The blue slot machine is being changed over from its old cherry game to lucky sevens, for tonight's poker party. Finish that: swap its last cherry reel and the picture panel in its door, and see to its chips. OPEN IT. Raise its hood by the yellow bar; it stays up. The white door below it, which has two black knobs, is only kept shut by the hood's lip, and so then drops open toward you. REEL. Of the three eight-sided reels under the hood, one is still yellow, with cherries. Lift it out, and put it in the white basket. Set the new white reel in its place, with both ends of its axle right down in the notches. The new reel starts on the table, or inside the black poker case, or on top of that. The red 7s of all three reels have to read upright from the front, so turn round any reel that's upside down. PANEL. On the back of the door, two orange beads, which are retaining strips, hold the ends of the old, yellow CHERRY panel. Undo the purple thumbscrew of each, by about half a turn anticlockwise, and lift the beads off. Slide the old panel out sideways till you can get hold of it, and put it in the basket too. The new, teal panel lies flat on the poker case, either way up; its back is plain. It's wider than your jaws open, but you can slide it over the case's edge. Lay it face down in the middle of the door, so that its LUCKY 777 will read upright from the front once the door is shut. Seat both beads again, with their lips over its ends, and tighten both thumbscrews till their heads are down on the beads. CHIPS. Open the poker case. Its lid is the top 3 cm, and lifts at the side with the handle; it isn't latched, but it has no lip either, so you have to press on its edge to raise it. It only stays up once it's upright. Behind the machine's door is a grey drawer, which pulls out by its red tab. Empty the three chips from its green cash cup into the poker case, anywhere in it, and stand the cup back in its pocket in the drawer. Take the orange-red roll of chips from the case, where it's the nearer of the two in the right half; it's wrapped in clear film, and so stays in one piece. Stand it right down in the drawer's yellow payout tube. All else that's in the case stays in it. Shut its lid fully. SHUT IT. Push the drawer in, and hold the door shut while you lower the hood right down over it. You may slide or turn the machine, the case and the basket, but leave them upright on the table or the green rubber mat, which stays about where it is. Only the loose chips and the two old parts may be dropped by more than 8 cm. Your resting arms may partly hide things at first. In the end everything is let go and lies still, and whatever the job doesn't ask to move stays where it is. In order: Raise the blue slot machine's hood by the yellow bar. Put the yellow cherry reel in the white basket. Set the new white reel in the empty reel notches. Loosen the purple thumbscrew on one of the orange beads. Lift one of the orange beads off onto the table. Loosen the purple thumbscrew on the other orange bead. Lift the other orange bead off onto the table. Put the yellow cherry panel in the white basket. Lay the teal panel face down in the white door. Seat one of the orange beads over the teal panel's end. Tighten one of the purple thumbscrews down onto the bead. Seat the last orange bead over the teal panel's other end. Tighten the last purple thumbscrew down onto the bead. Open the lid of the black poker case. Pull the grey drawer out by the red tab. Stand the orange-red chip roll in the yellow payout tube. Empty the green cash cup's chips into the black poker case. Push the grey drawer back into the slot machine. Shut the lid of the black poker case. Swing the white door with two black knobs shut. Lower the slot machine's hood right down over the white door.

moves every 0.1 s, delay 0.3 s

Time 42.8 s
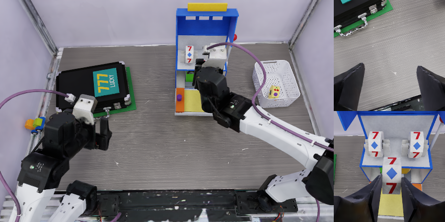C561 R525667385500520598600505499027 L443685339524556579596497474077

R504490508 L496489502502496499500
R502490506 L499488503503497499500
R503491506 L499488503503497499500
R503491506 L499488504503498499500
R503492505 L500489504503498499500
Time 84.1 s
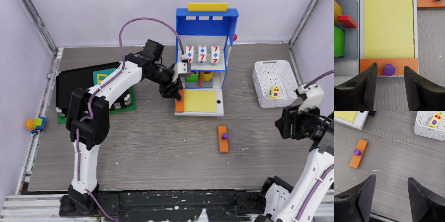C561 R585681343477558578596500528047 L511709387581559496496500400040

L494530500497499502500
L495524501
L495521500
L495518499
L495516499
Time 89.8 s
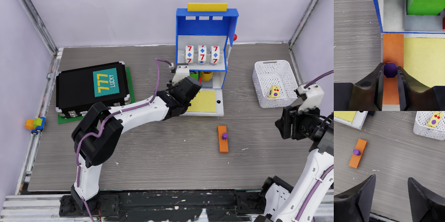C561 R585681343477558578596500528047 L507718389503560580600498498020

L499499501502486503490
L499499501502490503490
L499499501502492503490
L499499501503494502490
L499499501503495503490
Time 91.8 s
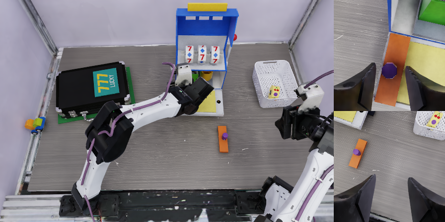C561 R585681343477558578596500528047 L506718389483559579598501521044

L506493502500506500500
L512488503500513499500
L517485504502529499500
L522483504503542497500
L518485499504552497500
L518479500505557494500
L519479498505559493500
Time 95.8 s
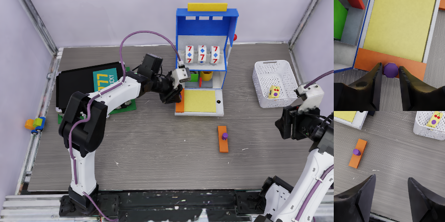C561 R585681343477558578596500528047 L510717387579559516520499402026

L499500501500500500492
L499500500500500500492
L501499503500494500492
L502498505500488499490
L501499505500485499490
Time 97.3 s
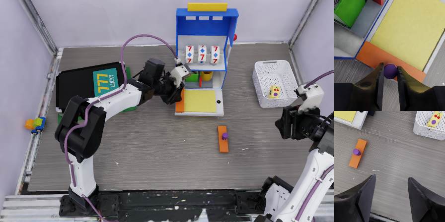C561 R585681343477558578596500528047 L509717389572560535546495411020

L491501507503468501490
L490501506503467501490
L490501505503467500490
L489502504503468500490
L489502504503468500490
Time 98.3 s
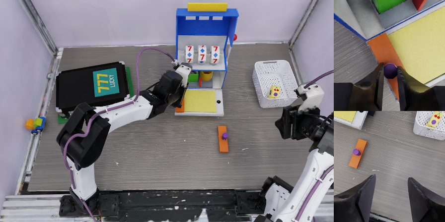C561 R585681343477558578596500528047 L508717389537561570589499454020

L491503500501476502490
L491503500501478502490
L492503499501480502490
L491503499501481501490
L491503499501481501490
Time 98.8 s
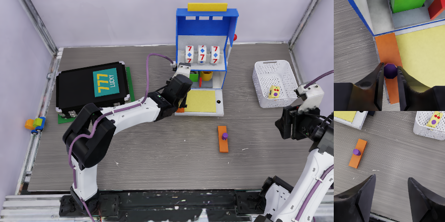C561 R585681343477558578596500528047 L508717389519560577597499477020

L495502499501483501490
L498501500501485502490
L498501500502489502490
L498501499502492501490
L498501499503494500490
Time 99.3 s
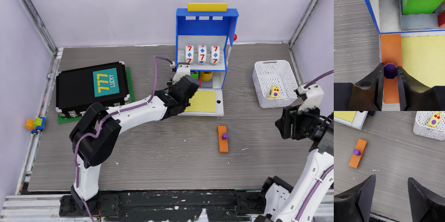C561 R585681343477558578596500528047 L507717389506561579600499493020

L498501499502495500490
L498501499502495500490
L498501499502495500490
L498501500502496500490
L498501500
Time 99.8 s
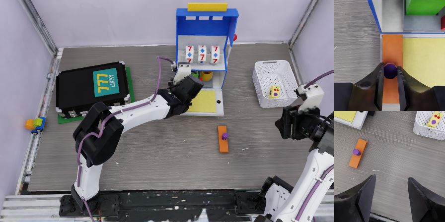C561 R585681343477558578596500528047 L507717389502561579600500498020

L498501500
hold
hold
hold
hold
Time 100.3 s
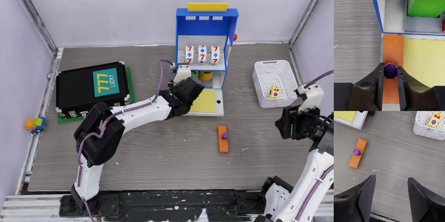C561 R585681343477558578596500528047 L507717389499560580600500502020

L499501500500500501528
L499501500500500501528
L499501500500501501523
hold
hold
L499499498
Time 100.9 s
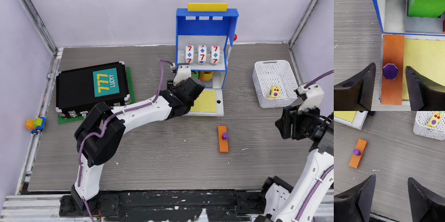C561 R585681343477558578596500528047 L507717389498560580600500502046

L499500498
L500502496495505501500
L502503494490508502500
L503505495491507501500
L502504499494504500500
L502504502497502499500
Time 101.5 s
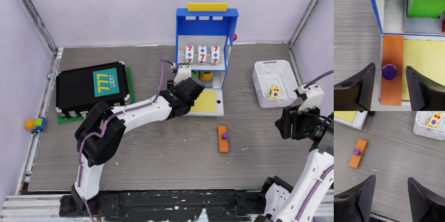C561 R585681343477558578596500528047 L507717389499559580600500502046

L502507501497502499500
L502507500498502500500
L502507500
L502506501
L501507500
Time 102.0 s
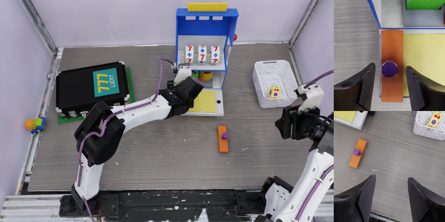C561 R585681343477558578596500528047 L507719388501564577600501498046

L501507500
L501505500
L500504500
L500501500
hold
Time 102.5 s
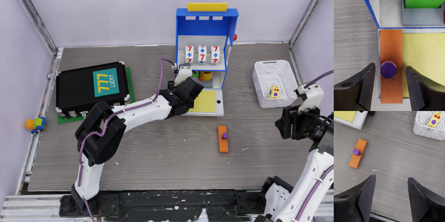C561 R585681343477558578596500528047 L508720388502564577600501497046

hold
hold
L500500500500500500492
L500500500500500500492
L500500500500500500484
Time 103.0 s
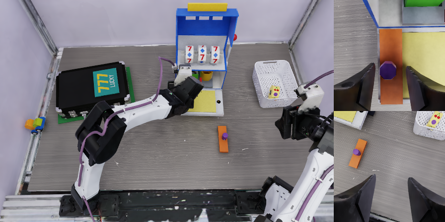C561 R585681343477558578596500528047 L508720388503565576600501496046

L500500500500500500484
L500500500500500500484
L499500500500500500484
L499500500500500500492
L499500500500500500492
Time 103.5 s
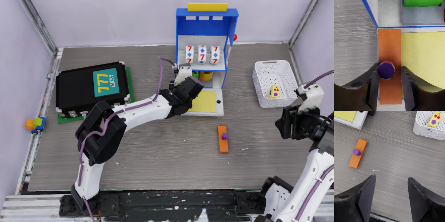C561 R585681343477558578596500528047 L508720388503565576600500496032

L498495498499499501492
L497489496498499502490
L497480496
L497472496
L499468492499498500490
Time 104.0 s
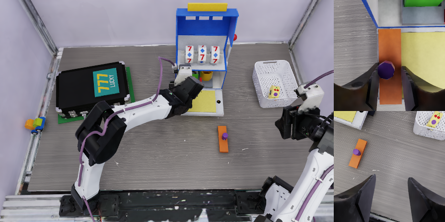C561 R585681343477558578596500528047 L508720388503565576600501496032

L501466489501497498490
L505470473502496497490
L507471459504495496490
L511472442504496496490
L509477431504496496490
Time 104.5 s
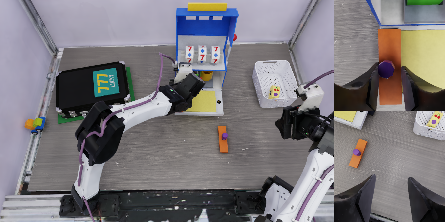C561 R585681343477558578596500528047 L507718387501567574600503496032

L506482437504496497490
L503486445504495497490
L503492462504495497490
L502498474504496496490
L501509487505496496490
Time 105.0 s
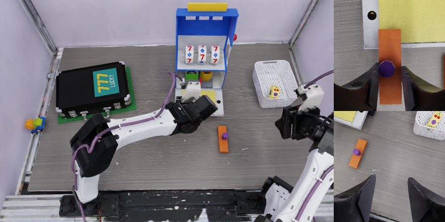C561 R585681343477558578596500528047 L513715367504567574600501494032

L501520495506497495490
L503529501506497495490
L505536503506497495490
L505535503505497497490
L503532502504498498490
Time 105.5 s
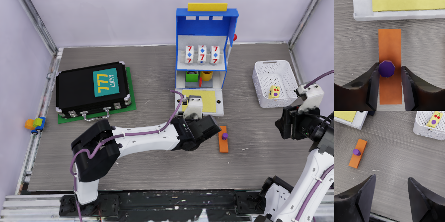C561 R585681343477558578596500528047 L514722355504568574600500494032

L502521501504498499490
L501514501504498499490
L502505501504498499490
L501501501504498500490
hold
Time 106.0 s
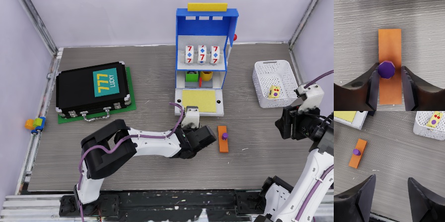C561 R585681343477558578596500528047 L513737355503568574600501495032

hold
L499501498
L499501498
L499500498
hold
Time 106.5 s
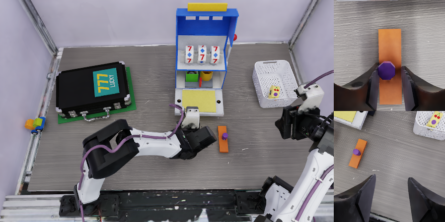C561 R585681343477558578596500528047 L514738355504566575600500495032

hold
hold
L498500500
L498500500
L498500500
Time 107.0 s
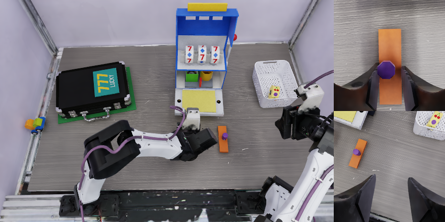C561 R585681343477558578596500528047 L514738355503565576600500496032

L498500500500500501515
L499500500500500500515
L499500500500500500513
hold
hold
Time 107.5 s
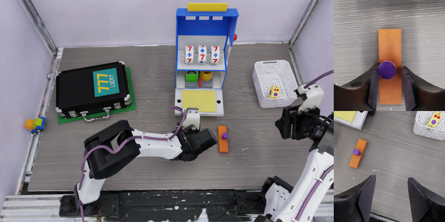C561 R585681343477558578596500528047 L514738355503565576600500496033

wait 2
L496489497499500502500
L493478493498500503500
L494465492
L501451493
L510446498502500494500
L515449501503500492500
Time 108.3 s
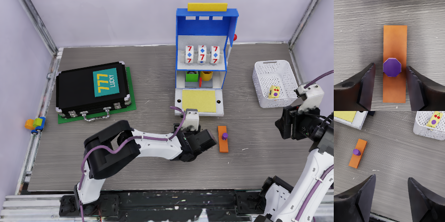C561 R585681343477558578596500528047 L512739354500566575600504496046

L510464502503499493500
L508475502502499495500
L506481502502499496500
L508481503502500495500
L509480503502500495500
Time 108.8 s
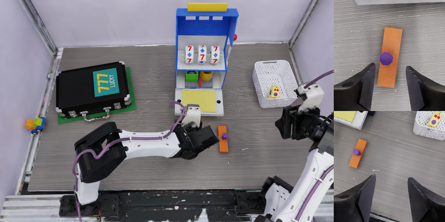C561 R585681343477558578596500528047 L512728352500566575600504496046

L509480504502500494500
L509481503502500495500
L506486502502500496500
L503493501
hold
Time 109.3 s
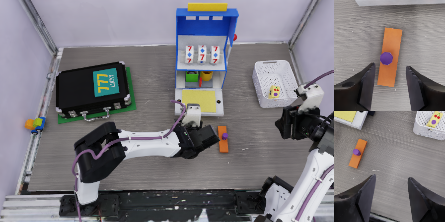C561 R585681343477558578596500528047 L513726352500566575600504496046

L499503500
L499503500
L499503500
L499503500
L499503500
L499503500
L500503500
L500503500
L500503500
R498502512500510500500 L489496506497501502507
R496504524501520500500 L479489513494502504507
R473511537502519501492 L466476525492502504515
R459515546503519503492 L457464535491501502511
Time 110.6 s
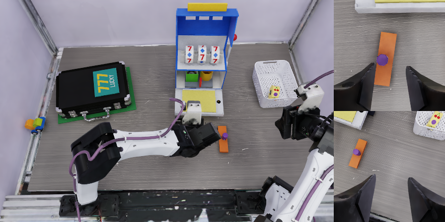C561 R585681343478558578596500527047 L514723352503565576600500496047

R449518550503517503486 L454461542491501499510
R445521553502516503491 L456464544492503497500
R445523553501515502487 L455476544491504498500
R442524551501513502493 L453486545490505499500
R440523549502512502489 L452491545490505499500
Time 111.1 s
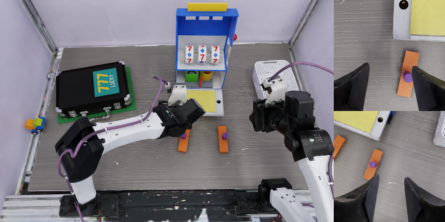C561 R564687352476561576595501530034 L499714365497569572600502502064

R436520547503510503493 L451491546491505498500
R434511548505509503488 L452492546491505498500
R432506550506508504492 L453495546490505498500
R434507548505507503492 L453500546489505498500
R436510544503506502500 L452505545488504499500
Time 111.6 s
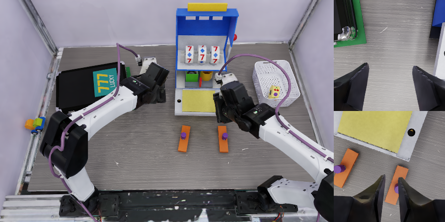C561 R541705365481571567596500527019 L478709383493574566600502508065

R445509537503506502500 L452505544487504498500
R452506532503505501500 L452502544488504498500
R465501524504505501495 L454504543489503497500
R473498520504504501495 L455508541490503497500
R486496512504504500500 L459518537490503497500
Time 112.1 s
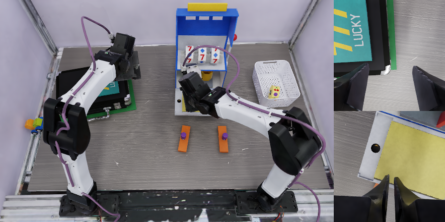C561 R514715381483574565597500525007 L453705406489580559599502515065

R493495508504503500500 L462526536490503496500
R497494505504503499500 L468531529491502496500
R498494504504503499500 L474532524492502496500
R497494504504503499500 L482525517494503496500
R497494504504503500500 L489517516497503496500
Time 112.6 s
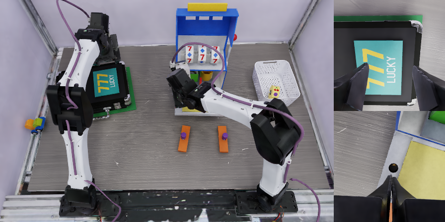C561 R506717386483574565597501524000 L433708425486584553598503521065

R497494504503502500500 L496509509499504496500
R499497503 L500506503499504496500
R500498503 L502505499498504496500
L503504499498504496500
L503504500498504496500
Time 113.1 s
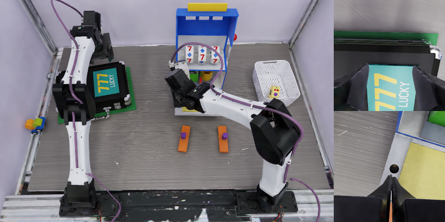C561 R505716386484572567597500523000 L425715433485586549597503523065

L503504501499504496500
L502505502499503497500
L501506500499502498500
L501505500
L501503500
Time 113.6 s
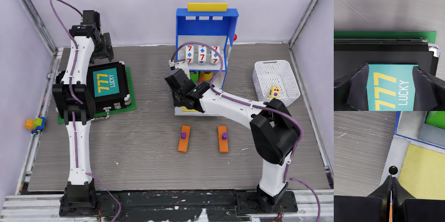C561 R506715387485572568598500522000 L426714433488586549598501521065

hold
hold
hold
hold
hold
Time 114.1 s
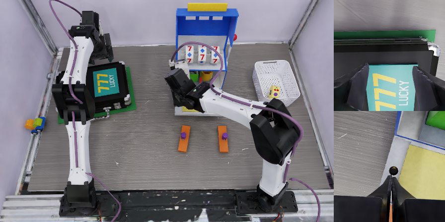C561 R505715387485571568598500522000 L426715432490587548598500519065

L500497502
L500496502
L500496501
L500496501
L500497501
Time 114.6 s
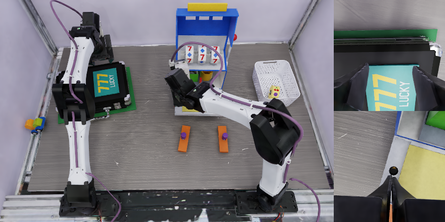C561 R505715387485571568598500522000 L426717432490587548598500519065

L500497500
L500497500
R499504501 L500497500
R498508502501500501500 L500497500
R498512501 L500497500
R500516500 L500497500
R503521497 L500497500
R506524495498500498500 L500497500
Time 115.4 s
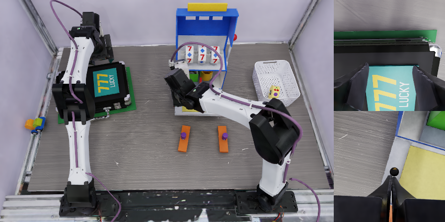C561 R505715387484571569598501522000 L426717432490587548598500519065

R505520495497500498500 L500497500
R505514496498500498500 L500497500
R510510497 L500498500
R517508498 L500498500
R522508497499499498500 L500497500
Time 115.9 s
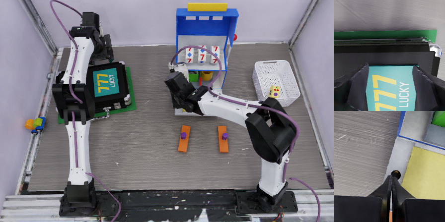C561 R504719387484570569598501522000 L426717432490587548598500519065

R525504497 L500498500
R529502498 L500498500
R532502497499499497500 L500498500
R533503497499498497500 L500498500
R534503497499498497500 L500498500
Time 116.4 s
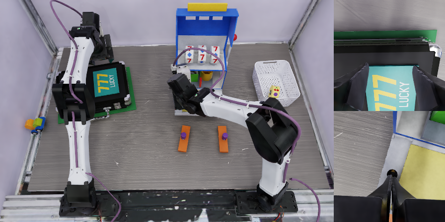C561 R507721387482570569597502523000 L426717432490587548598500519065

R534504497498499497500 L500498500
R533503498499500497500 L500498500
R523499498 L500498500
R515498497 L500498500
R509496497 L500498500
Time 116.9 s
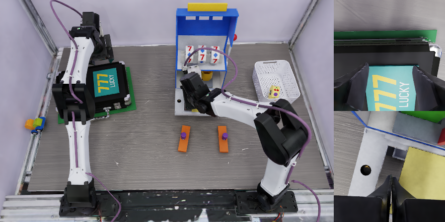C561 R516722388483571568597502522000 L426717432490587548598500519065

R507496497 L500498500
R507496496
R507496496
R507497497
R505498499
